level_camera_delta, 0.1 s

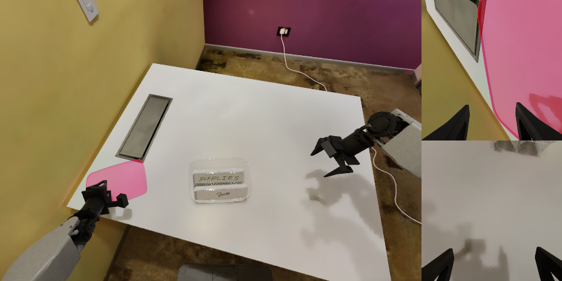R 361 637 299, -48 87 -14, -28 0 96, 79. L -406 761 264, -8 57 82, 4 82 -57, 46. Base. Head 0 58. Camera 838, -1 85 53, 100 1 0

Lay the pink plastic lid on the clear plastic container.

R500500500500500500501 L500513515501500500499 B500500500
